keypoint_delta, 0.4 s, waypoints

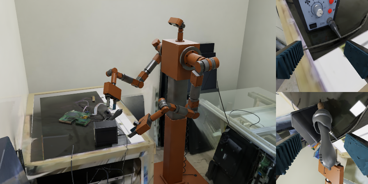R -192 717 1661, -5 73 -68, 51 60 61, 64. L -44 838 1495, -75 65 12, 15 0 99, 65. Camera 896, 0 34 94, 100 0 0

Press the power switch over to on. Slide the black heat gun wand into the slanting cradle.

R498497502502505504498499498 L500500500501501505500501496
